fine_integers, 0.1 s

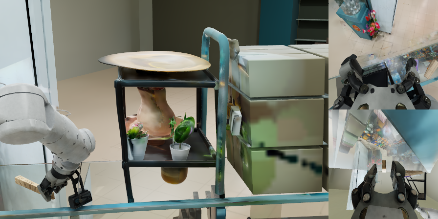R 313 -480 16, 40 41 -82, -73 68 -1, 40. L 555 329 422, 78 -24 -57, -30 -95 -1, 120. Camera -890 -759 622, 96 -7 -27, -8 -100 -1
31347,-47961,1559,-10208,23478,3130,4025,55544,32892,42230,26410,-4113,13756,12020

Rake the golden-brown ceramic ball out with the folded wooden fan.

31295,-48037,860,-10209,23493,3154,4018,55544,32892,42230,26410,-4113,13756,12020
